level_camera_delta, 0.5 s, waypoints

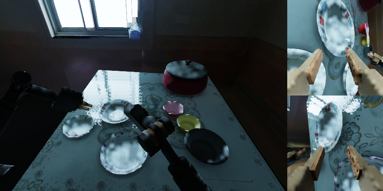R -50 465 448, -42 60 68, 64 73 -25, 30. L -283 469 532, 74 62 25, 67 -72 -19, 30. Base. Head 0 36. Camera 576, 0 59 80, 100 -1 0

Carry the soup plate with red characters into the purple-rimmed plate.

R500500500500500500499 L500500500500500500499 B525497503
